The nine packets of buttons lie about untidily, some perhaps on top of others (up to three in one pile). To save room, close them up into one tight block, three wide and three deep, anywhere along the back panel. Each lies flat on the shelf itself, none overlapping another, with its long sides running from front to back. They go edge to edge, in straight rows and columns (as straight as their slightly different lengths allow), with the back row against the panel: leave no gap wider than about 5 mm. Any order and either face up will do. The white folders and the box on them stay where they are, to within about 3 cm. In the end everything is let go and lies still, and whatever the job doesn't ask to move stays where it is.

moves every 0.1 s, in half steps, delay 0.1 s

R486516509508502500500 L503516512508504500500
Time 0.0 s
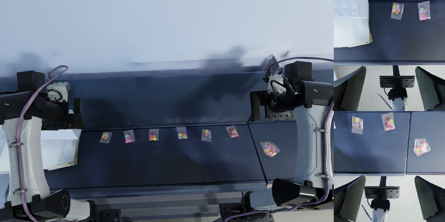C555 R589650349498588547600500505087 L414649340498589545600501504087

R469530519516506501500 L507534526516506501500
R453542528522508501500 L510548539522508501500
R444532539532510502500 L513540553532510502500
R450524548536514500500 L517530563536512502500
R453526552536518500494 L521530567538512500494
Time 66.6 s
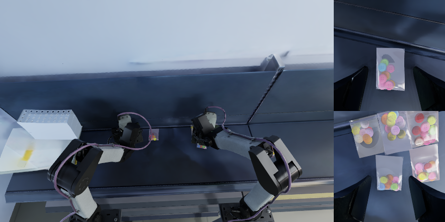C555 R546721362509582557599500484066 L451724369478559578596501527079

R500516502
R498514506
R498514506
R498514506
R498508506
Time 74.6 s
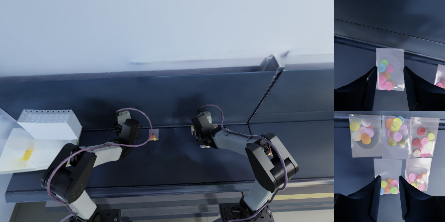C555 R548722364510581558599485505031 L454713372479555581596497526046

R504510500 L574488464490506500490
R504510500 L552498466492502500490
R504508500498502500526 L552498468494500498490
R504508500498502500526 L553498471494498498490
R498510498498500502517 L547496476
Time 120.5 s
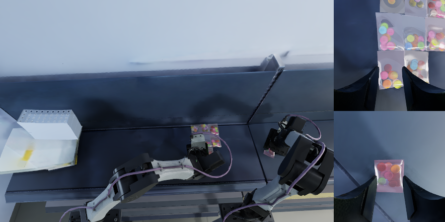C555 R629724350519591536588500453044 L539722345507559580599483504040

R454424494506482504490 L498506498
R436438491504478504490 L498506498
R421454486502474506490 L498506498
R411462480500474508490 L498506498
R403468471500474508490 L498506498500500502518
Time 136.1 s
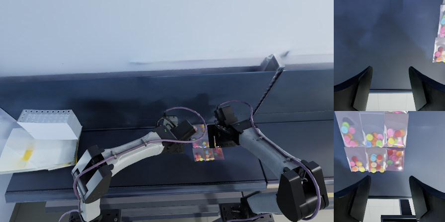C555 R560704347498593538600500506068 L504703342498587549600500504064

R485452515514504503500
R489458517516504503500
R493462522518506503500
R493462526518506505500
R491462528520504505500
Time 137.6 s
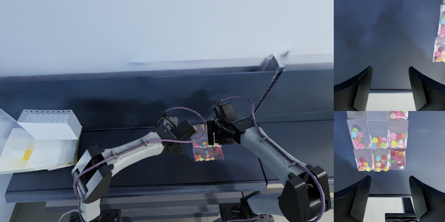C555 R558698349498590543600501503068 L504703342498587549600500504064

hold
hold
hold
hold
hold
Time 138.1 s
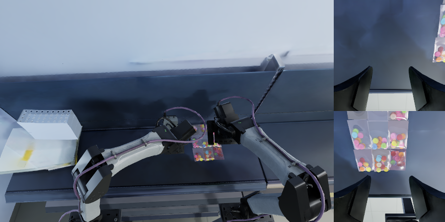C555 R558698349498590543600501503068 L504703342498587549600500504064

hold
hold
hold
hold
hold
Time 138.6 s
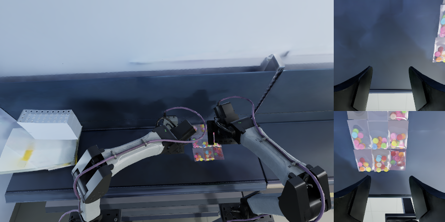C555 R558698349498590543600501503068 L504703342498587549600500504064

hold
hold
hold
hold
hold
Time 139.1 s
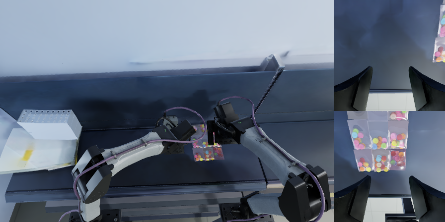C555 R558698349498590543600501503068 L504703342498587549600500504064

done
